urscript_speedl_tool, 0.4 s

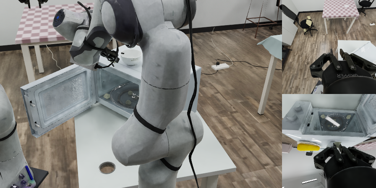R -111 535 1174, 48 69 54, -77 3 64, 17. L -422 315 1210, -23 74 63, 96 6 28, 35. Camera 852, 0 52 86, 100 0 0

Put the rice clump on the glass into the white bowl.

speedl(in_tool([-0.148, -0.011, 0.031, 0.03, 0.24, 0.03]), a=5) # right
rq_move(254) # right
speedl(in_tool([0.000, 0.000, 0.000, 0.00, 0.00, 0.00]), a=5) # left
rq_move(153) # left
